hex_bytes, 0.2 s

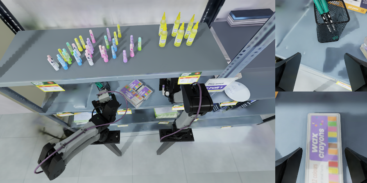R 214 834 579, -7 43 90, 100 0 8, 86. L -219 785 410, -38 28 88, 92 0 39, 86. Camera 880, 0 85 52, 100 1 0

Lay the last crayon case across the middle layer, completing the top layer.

7AC81682B7D57EB814002800800800800800800000
